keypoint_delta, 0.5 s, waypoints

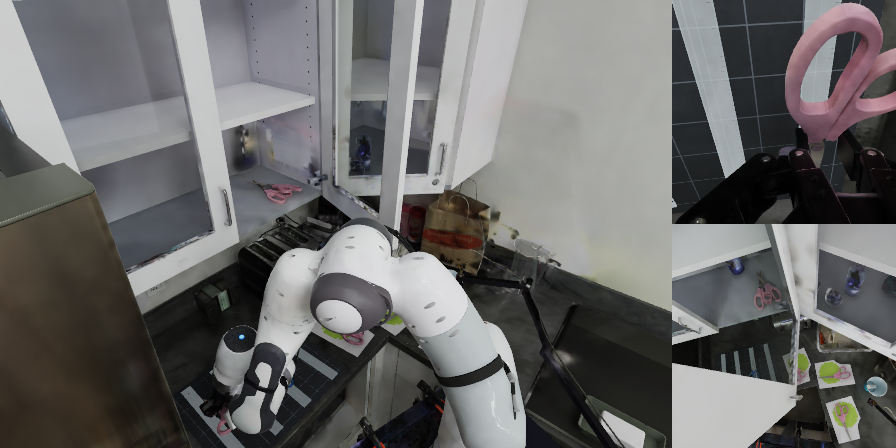R -306 972 599, -30 95 11, -67 -12 -73, 29. Camera 1067, 0 54 84, 100 0 0

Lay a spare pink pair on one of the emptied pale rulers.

R486574493477494486515502528
